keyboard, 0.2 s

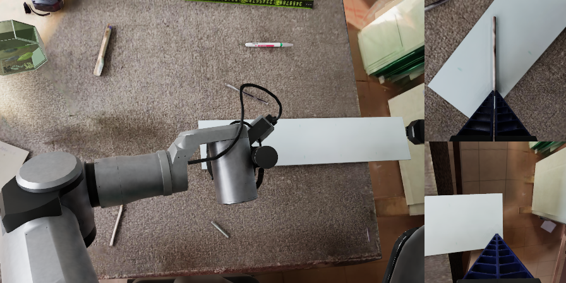R 664 793 245, 13 97 18, 99 -14 7, 0. L 197 823 179, 26 93 25, 70 0 -71, 4. Camera 841, 18 95 25, 98 -18 0

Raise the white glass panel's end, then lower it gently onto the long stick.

L> a4 r28 s3 q2 j1 x4
